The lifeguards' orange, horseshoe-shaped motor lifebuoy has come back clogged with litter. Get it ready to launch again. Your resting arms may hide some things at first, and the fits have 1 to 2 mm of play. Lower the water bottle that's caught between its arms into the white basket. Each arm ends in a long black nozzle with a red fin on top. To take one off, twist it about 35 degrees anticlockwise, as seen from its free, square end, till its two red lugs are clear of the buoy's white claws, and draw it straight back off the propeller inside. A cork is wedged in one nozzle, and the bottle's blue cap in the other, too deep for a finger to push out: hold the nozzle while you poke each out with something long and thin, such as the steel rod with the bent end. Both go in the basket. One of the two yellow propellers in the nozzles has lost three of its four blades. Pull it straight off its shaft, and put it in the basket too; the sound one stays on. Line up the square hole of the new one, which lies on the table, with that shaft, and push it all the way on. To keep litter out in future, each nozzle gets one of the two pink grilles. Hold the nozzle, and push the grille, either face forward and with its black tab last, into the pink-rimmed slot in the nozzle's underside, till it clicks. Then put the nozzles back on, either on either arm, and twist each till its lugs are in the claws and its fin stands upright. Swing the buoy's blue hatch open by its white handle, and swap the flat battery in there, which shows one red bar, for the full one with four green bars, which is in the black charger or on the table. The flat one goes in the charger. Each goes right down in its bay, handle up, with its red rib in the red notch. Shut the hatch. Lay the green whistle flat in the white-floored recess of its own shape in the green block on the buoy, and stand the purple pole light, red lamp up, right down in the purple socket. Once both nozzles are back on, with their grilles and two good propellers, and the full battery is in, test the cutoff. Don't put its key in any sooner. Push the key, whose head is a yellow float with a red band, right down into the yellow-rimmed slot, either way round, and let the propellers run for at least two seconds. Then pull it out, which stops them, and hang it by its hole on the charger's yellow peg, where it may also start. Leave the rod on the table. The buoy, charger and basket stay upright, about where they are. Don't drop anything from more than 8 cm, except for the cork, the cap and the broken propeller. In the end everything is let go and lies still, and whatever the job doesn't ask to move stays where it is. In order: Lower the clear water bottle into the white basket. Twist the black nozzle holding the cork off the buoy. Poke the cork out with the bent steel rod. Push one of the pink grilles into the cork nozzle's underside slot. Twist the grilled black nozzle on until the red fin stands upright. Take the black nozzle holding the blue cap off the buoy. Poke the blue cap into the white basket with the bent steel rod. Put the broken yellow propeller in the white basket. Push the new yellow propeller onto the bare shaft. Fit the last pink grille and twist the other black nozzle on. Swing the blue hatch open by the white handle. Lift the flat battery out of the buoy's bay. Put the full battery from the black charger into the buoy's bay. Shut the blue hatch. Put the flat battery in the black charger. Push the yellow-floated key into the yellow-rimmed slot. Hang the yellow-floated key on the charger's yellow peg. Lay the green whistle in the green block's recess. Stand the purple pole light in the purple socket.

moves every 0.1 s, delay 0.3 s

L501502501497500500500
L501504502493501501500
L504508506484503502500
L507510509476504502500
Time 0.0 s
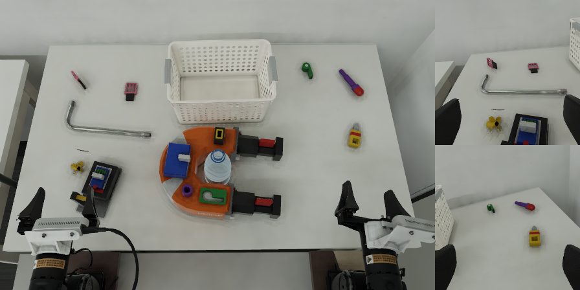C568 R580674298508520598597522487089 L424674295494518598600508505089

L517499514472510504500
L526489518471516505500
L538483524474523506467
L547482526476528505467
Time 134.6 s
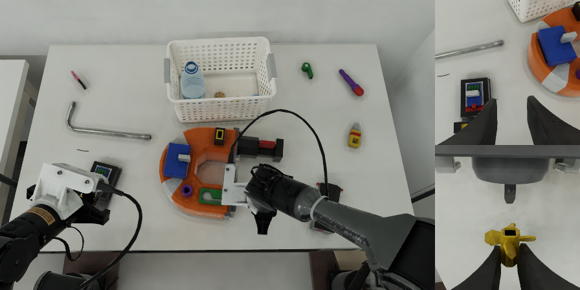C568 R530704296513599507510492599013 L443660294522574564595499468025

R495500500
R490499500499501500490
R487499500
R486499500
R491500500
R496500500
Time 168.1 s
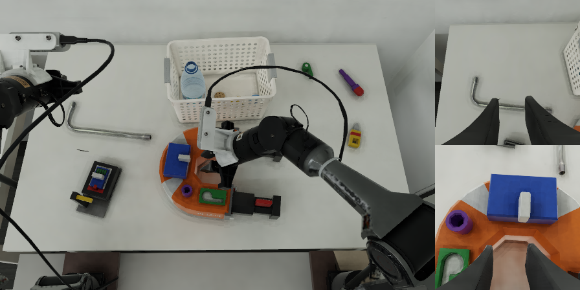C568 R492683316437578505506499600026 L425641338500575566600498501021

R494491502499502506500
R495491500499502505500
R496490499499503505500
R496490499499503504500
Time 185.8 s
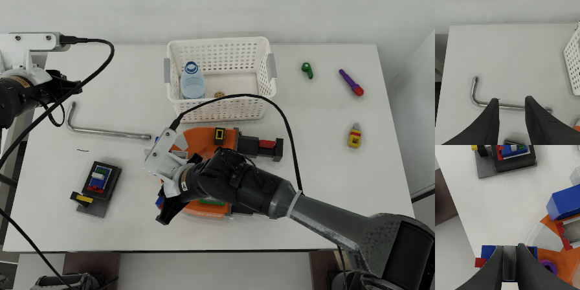C568 R474672293452587512546514588010 L425641338500575566600498501021

R484508502506517498491
R484509504507517499491
R484510507508517500491
R483511509510516500491
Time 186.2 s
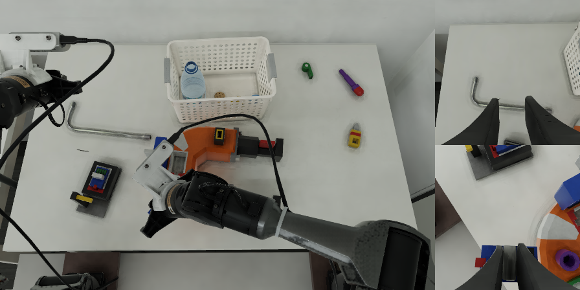C568 R472674288459589519561511579010 L425641338500575566600498501021

R483512512511516501491
R483512513512516501491
R483513515512516502491
R483514517513516503491
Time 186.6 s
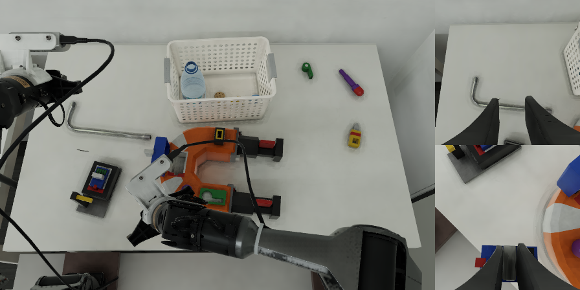C568 R468680286467590529575507565010 L425641338500575566600498501021

R484515519515516503491
R484515521516516503491
R484516524517515504491
R485516526517515505491
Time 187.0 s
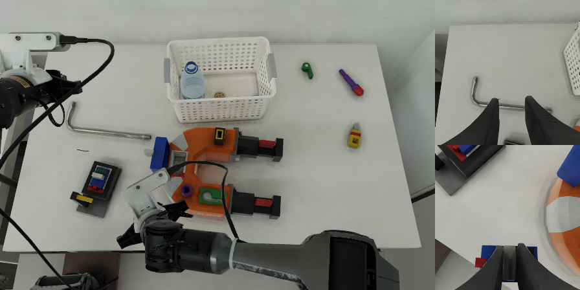C568 R465689286474588540587504549010 L425641338500575566600498501021

R487516525517512504491
R488514523516509504491
R490510520514504503491
R492506518512500502491
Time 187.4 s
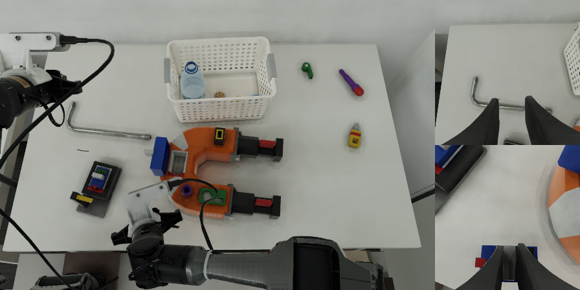C568 R462699289480583552595503531010 L425641338500575566600498501021

R492500516511497501491
R493497515510496500491
R496497514509496499491
R496497513509496499491
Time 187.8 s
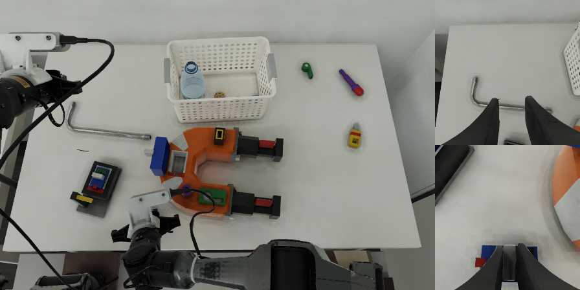C568 R461705291482580557597505524010 L425641338500575566600498501021

R497497512509496499491
R497497512509496498491
R497497513509496498491
R498497513509496498491
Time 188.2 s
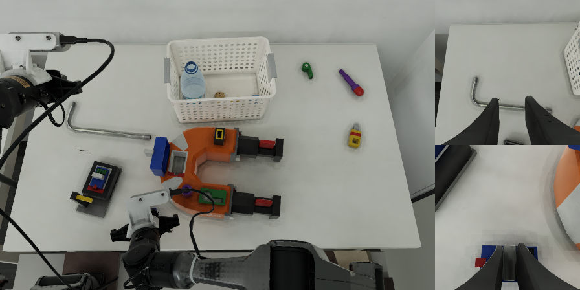C568 R460705291482580557597505524010 L425641338500575566600498501021

R497497511508496498491
R498497510506497498491
R499496507505498499491
R500496506503499499491
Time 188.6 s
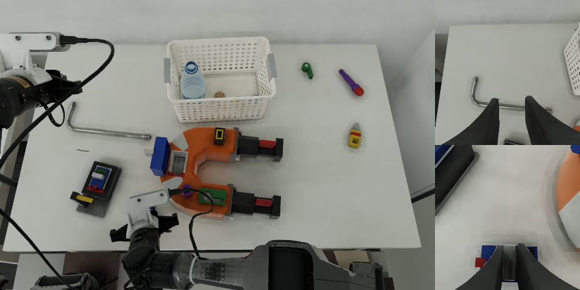C568 R459705292480578559596504527010 L425641338500575566600498501021

R500497505
R501496504
R501497503
R501497503
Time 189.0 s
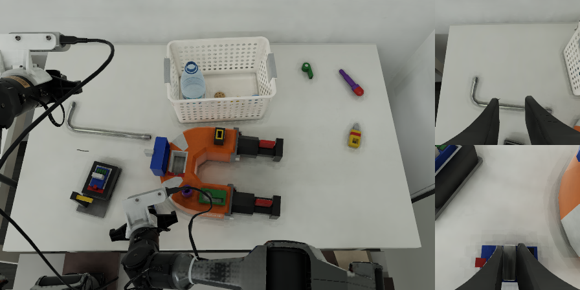C568 R459705293480577561596502529010 L425641338500575566600498501021

R501497503
R501497502
R501497502
R501497501
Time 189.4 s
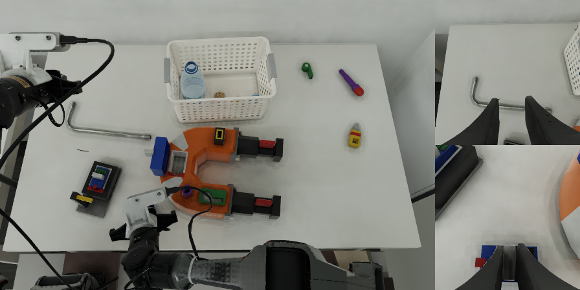C568 R459705293480576561596502529010 L425641338500575566600498501021

R500497500
R500498500
R500498500
R500498500
R499498500
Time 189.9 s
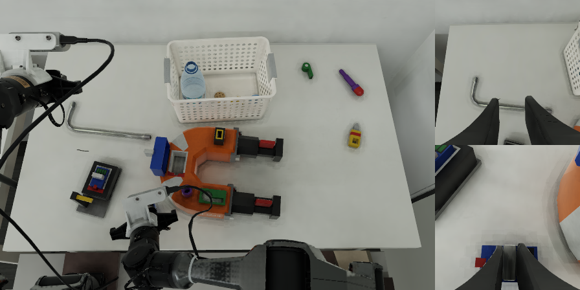C568 R459705294480576562596502529010 L425641338500575566600498501021

R499498500
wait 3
R499499500500500500516
R500500500500500500516
R500500500500500500511
hold
R501496496
R502491492
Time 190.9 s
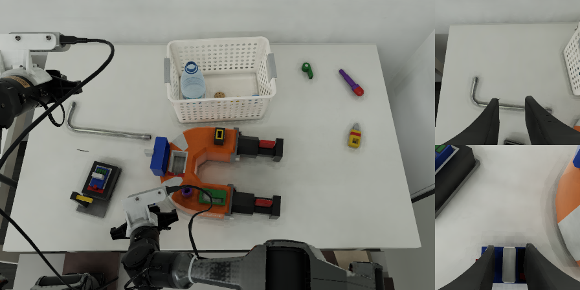C568 R459705294481576562596501529024 L425641338500575566600498501021

R498475488500496500500
R493461485500493501500
R478450496500485501500
R466446509500478502500
R460452519500473501500
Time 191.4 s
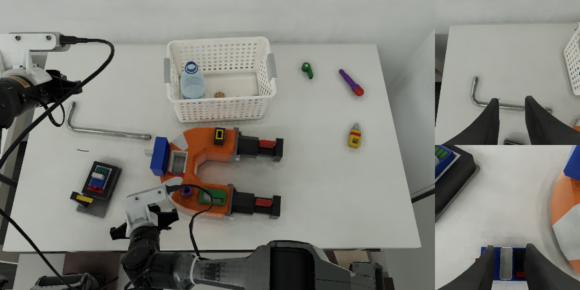C568 R459699293480575562595500531024 L425641338500575566600498501021

R459458525501472502500
R458469524501470503500
R457480522500469503500
R459493519500469504500
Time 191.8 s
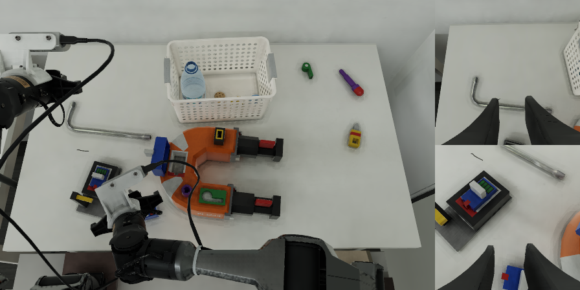C568 R449682298467576556585498553024 L425641338500575566600498501021

R461499518500469505500
R466506514500470507500
R470509511500471509500
R476513507500473511500
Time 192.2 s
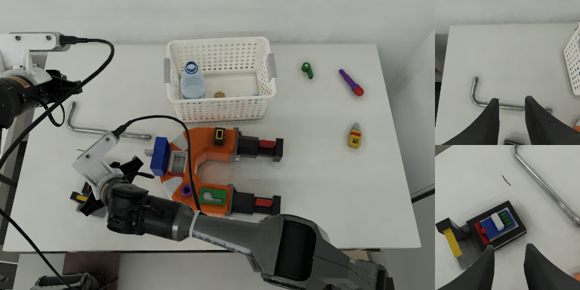C568 R440681307455578542564495577024 L425641338500575566600498501021

R480516505500476512500
R484515503499482512500
R486513502499487512500
R486504501499492512500
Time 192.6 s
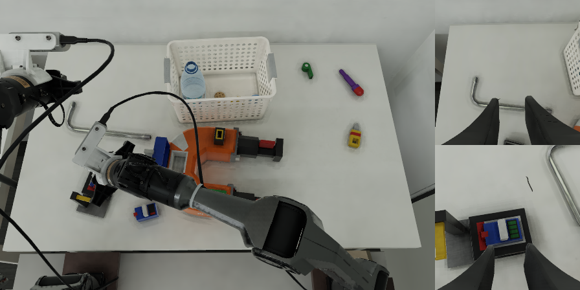C568 R437690311445580524536496593024 L425641338500575566600498501021

R486497502499497513500
R485489503498501513500
R485486504498504512500
R486484504498505512500
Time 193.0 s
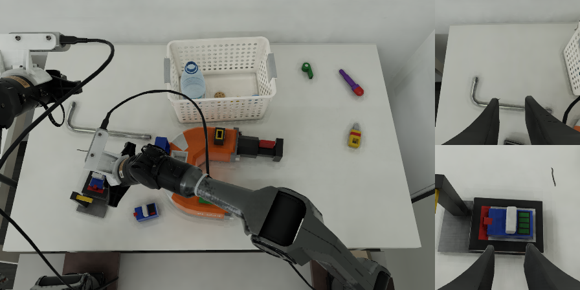C568 R438699310442580513518497598024 L425641338500575566600498501021

R486484504498505512500
R486484504498505512500
R486484504498506512500
R487485504498505510500
